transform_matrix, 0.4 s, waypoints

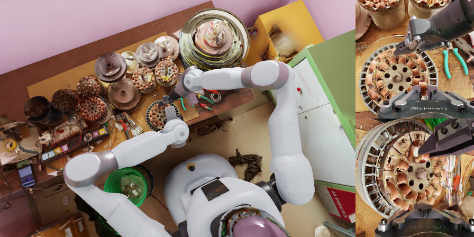R 513 29 497, 6 65 -76, -2 76 65, 0. L 427 -7 544, 36 -11 -93, -21 -98 3, 12. Camera 231 59 1735, 14 -7 -99, -44 -90 0
right matrix: -0.998 -0.016 0.058 0.513 0.025 0.761 0.648 0.029 -0.054 0.648 -0.759 0.497; gripper: 0.000
left matrix: 0.908 -0.208 0.363 0.427 -0.180 -0.978 -0.110 -0.007 0.378 0.035 -0.925 0.544; gripper: 0.012

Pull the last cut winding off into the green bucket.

right matrix: -0.998 -0.015 0.057 0.511 0.025 0.771 0.637 0.026 -0.053 0.637 -0.769 0.491
left matrix: 0.887 -0.409 0.216 0.371 -0.342 -0.894 -0.288 0.046 0.311 0.181 -0.933 0.593; gripper: 0.000
